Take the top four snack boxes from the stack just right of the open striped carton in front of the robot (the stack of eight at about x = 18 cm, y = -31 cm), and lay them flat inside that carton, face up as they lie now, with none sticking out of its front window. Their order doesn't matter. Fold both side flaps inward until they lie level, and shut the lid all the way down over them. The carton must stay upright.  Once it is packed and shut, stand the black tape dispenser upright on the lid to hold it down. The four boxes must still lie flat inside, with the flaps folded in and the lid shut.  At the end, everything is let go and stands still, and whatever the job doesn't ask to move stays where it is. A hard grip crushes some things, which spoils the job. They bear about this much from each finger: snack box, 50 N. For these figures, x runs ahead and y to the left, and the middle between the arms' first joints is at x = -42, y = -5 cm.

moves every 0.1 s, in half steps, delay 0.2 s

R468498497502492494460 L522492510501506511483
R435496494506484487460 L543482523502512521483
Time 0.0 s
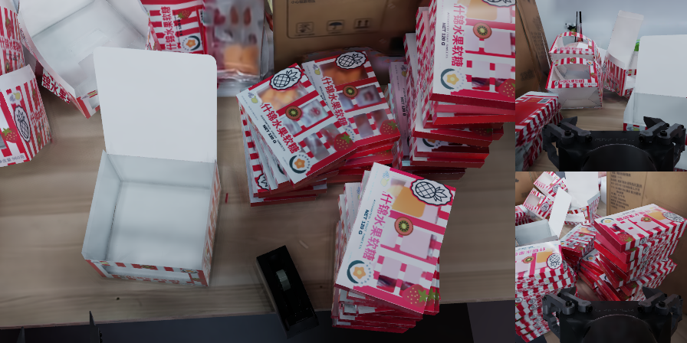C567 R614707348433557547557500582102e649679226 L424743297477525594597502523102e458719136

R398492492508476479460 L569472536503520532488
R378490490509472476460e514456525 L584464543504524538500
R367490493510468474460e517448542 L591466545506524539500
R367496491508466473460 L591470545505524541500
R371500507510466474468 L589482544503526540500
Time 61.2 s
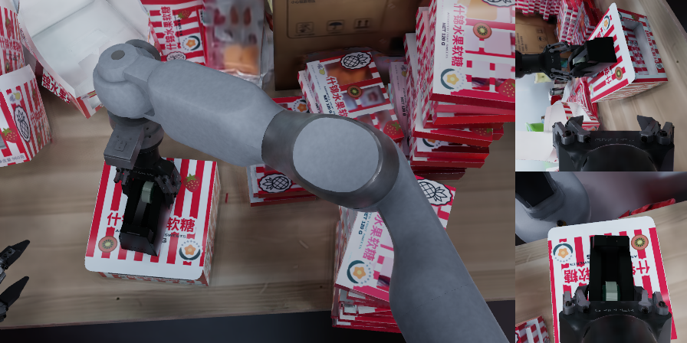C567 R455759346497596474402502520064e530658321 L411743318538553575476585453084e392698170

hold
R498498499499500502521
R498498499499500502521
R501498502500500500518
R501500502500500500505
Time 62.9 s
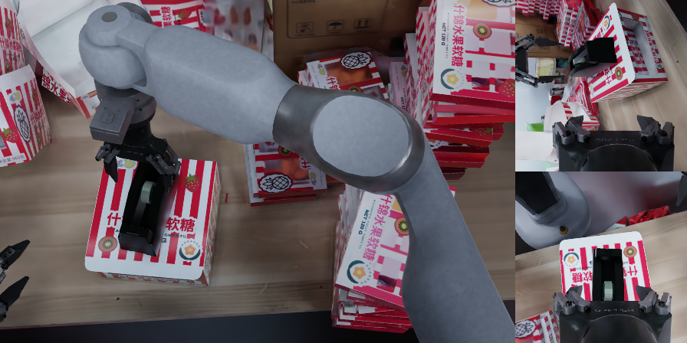C567 R454738346495596473402501520084e534647322 L411743318538553575476585453084e392698170

hold
hold
hold
hold
hold
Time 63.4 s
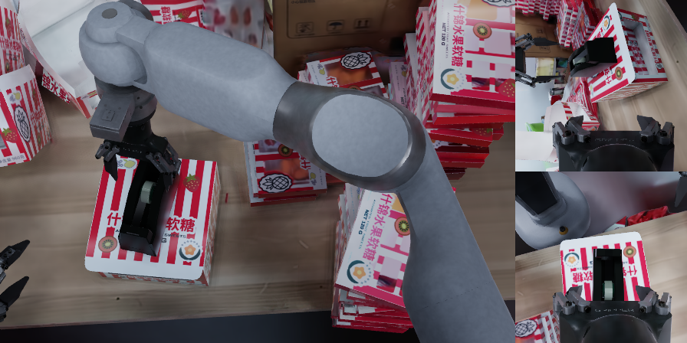C567 R454738346496596473402501520084e534645321 L411743318538553575476585453084e392698170

hold
hold
hold
hold
hold
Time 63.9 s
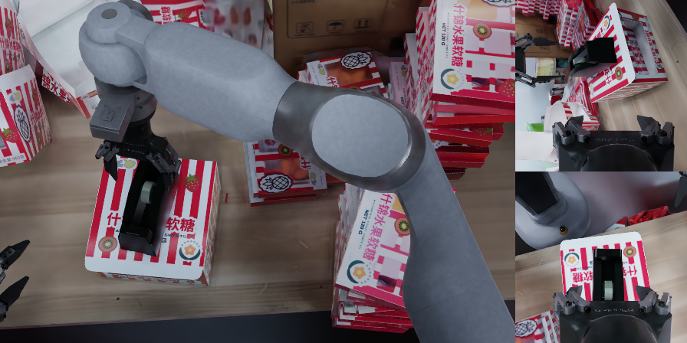C567 R454738346496596473402501520084e534645321 L411743318538553575476585453084e392698170

hold
hold
hold
hold
hold
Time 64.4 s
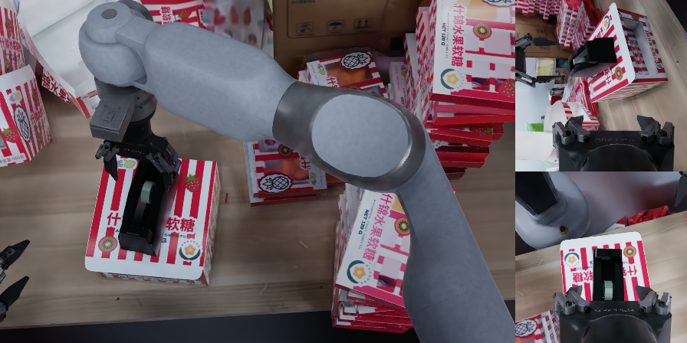C567 R454738346496596473402501520084e534645321 L411743318538553575476585453084e392698170

done
